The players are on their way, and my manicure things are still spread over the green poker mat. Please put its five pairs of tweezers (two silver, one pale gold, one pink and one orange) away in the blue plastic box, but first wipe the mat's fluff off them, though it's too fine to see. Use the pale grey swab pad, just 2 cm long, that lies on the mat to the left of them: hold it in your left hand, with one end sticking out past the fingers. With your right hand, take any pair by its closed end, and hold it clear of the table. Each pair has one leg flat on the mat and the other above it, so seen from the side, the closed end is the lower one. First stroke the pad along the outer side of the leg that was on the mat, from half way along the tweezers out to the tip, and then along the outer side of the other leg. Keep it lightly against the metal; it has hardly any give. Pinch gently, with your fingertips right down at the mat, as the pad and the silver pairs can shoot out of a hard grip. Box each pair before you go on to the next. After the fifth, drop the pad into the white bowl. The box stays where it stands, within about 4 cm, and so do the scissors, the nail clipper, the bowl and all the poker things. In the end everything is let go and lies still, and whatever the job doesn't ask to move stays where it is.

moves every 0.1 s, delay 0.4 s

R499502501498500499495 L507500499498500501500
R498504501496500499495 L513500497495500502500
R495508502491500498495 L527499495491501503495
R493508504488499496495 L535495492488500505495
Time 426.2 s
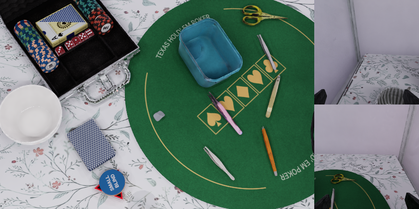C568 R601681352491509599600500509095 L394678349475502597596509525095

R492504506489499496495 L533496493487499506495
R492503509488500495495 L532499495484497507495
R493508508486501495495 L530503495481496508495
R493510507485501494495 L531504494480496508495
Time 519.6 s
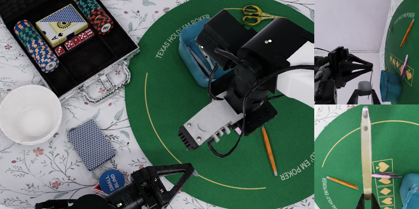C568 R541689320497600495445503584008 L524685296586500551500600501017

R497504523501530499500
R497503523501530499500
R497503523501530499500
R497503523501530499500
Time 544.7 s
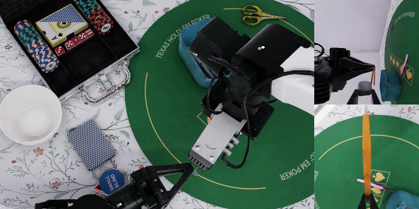C568 R539690316496600492419502558005 L524685297586500551500600501017

hold
hold
R501501504
R503502507
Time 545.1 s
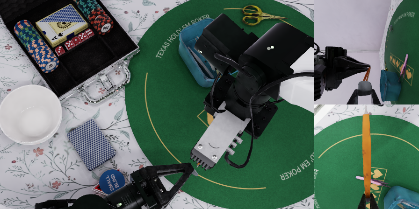C568 R539687316494600495419498559005 L524685297586500551500600501017

R506505514500502499500
R507508518499505499500
R505510519499511498500
R502514517497517498500
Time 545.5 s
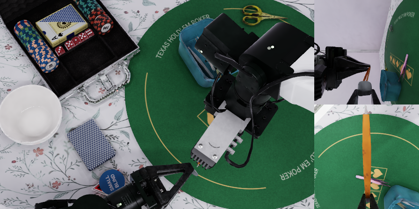C568 R539687316494600495419498559005 L524685297586500551500600501017

R500517514496522497500
R498517513496526497500
R497516513496528497500
R497515513496529498500
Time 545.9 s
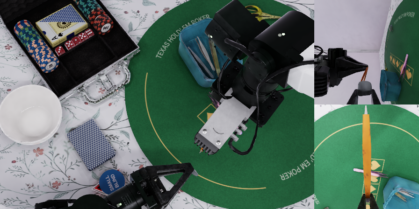C568 R542686322493600498423496564005 L524685297586500551500600501017

R498515514496530498500
R499515514496531497500
R498515514496531497500
R498516512496531497500
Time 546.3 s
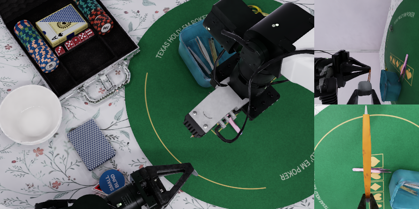C568 R541688326494600497439498579005 L524685297586500551500600501017

R499516511495531497500
R500516511495531497500
R500516512495531497500
R500516511495531497500
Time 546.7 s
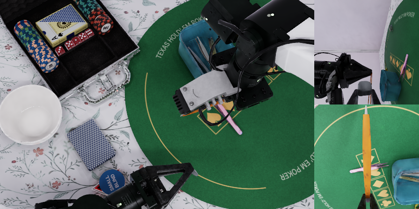C568 R541689330494600498459499591005 L524685297586500551500600501017

R500517510495531496500
R500517510495531496500
R501517510495532496500
R501517510495532496500
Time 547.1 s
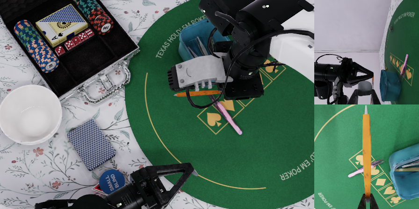C568 R541690334494600498486501599005 L524685297586500551500600501017

R502516510495532497500
R501516510496531497500
R501517510495531497500
R501517510495531496500
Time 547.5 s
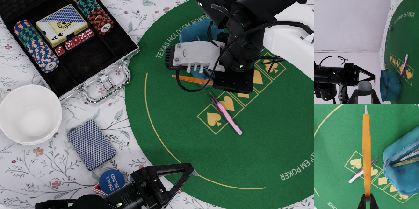C568 R540692339494600498517503598005 L524685297586500551500600501017

R501518511495531496500
R501518510495531496500
R502518509496531496500
R502517510496531496500
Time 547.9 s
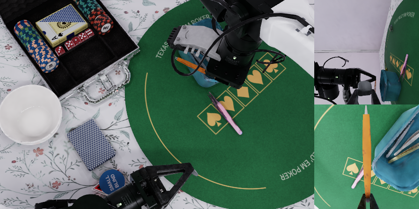C568 R540693342495600499541504591005 L524685297586500551500600501017

R502517510496532496500
R502517511496532496500
R502519510496532496500
R503519510495531496500
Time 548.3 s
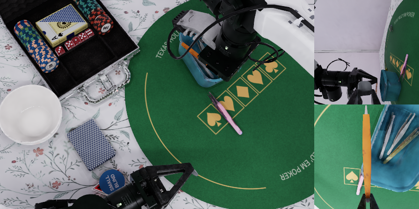C568 R540695346495600498567504574005 L524685297586500551500600501017

R502520510495531496500
R502520510495530495500
R503528506493525495500
R504534503491520494500
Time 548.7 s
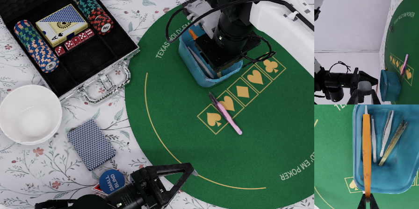C568 R539696350495600499585504553005 L524685297586500551500600501017

R504541499490513494500
R504544497489508494500
R503537495491505496500
R502528496493503497500
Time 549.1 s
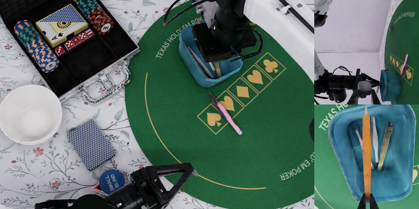C568 R539699354496600498595504530005 L524685297586500551500600501017

R501518496496502498500
R501514496497502499500
R500514496497502499500
R500514496496502499500
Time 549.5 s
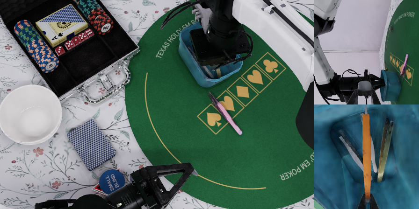C568 R540708354500600491597502523005 L524685297586500551500600501017

R501514496496502499514
R501514496496501499510
R501514496497501499507
R501512496497501499500
R501509497
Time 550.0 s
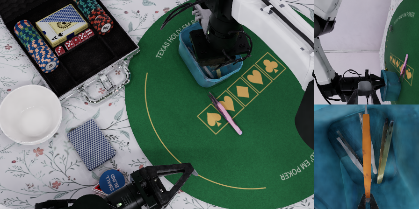C568 R540708354500600491598502522007 L524685297586500551500600501017

R501506498
R501503499
R500496500501500500500
R500489501502500500500
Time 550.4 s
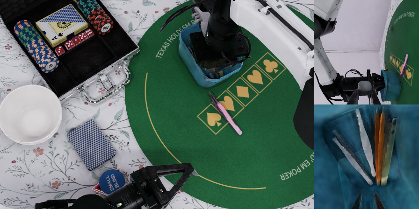C568 R540711354501599489598501521016 L524685297586500551500600501017

R499474501506500501500
R499458502509499503500
R502450493511497504500
R505441487515494505500
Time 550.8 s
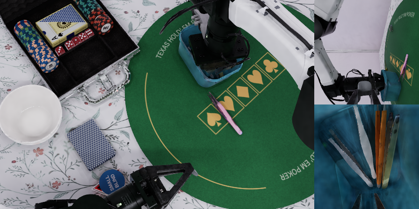C568 R540712353501599488598501521016 L524685297586500551500600501017

R510448475515491505500
R511460472515488505500
R510475472513486504500
R508487472512484503506
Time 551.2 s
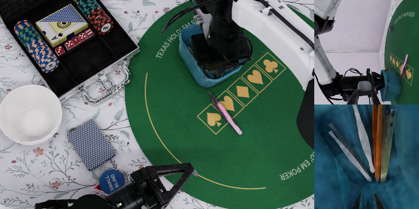C568 R541708351501599489598502520016 L524685297586500551500600501017

R506494472513482503506
R504493478513483504500
R502499484514482504500
R499503491514482504500
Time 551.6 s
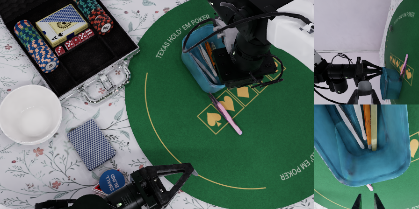C568 R548700339498600495597503526016 L524685297586500551500600501017

R498508494513483504500
R496508496512485503500
R494504501512486503500
R493500503512487503500
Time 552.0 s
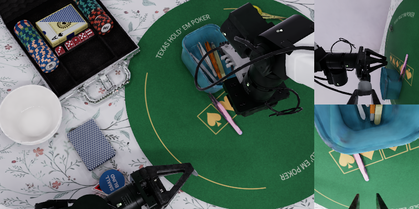C568 R553703329497600498593504537021 L524685297586500551500600501017

R493498504512489503500
R494496504511490503500
R494495504510491502500
R494494505509491502500
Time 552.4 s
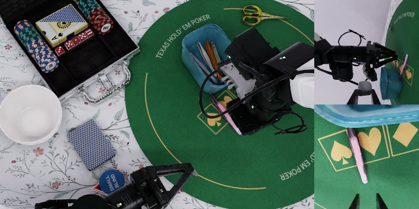C568 R555710324496600501588504547021 L524685297586500551500600501017

R494494504509492502500
R495495503509492502500
R494493503508493502500
R493490505508493502500
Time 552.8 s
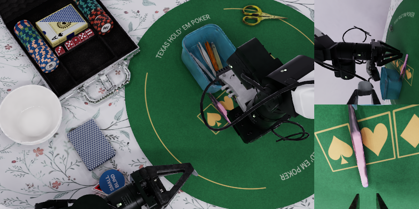C568 R555713323494600503586503552021 L524685297586500551500600501017

R492488507508494501500
R493488506507495501500
R494488505507495501500
R494488505506495501500
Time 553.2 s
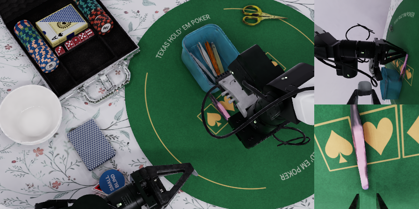C568 R556715322493600505584503554021 L524685297586500551500600501017

R495489504506496501500
R497493503504498500500
R499497502
hold
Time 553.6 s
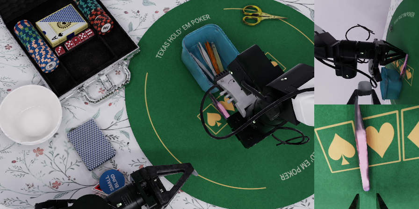C568 R555715322493599507583502556021 L524685297586500551500600501017

hold
hold
hold
R500506500
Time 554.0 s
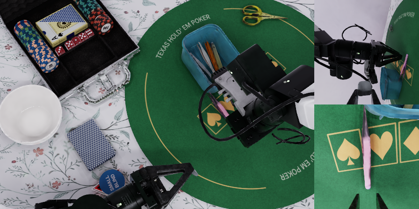C568 R554712323492599511581500559021 L524685297586500551500600501017

R499511501
R499514501
R499516500
R500517500
R500517499
R500516499
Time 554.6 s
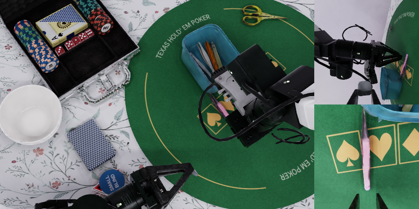C568 R554712324491599512581500559021 L524685297586500551500600501017

R501514498
R501513498
R501513497
R501512498
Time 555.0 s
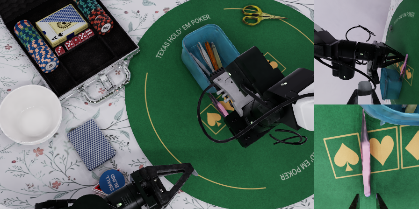C568 R553715324491599513581500559021 L524685297586500551500600501017

R501512497
R501511497497500499500
R502510497497500499500
R502510496497500499495
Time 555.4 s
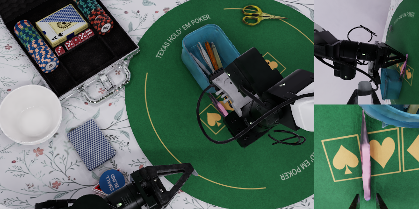C568 R553716325490599513581500559021 L524685297586500551500600501017

R502510496497500499495
R502509496497500499495
R501505498498500499495
R501504498499500500495
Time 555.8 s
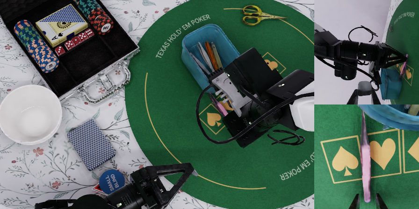C568 R553716325490599513581500559021 L524685297586500551500600501017

R501504499499500499495
R501504498499500499495
R502504498499500499495
R502504498499500499495
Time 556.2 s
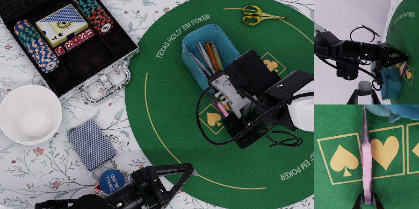C568 R553718324491599512581500559015 L524685297586500551500600501017

R502504498499500499495
R502504498499500499495
R502504498499500499508
R502504498
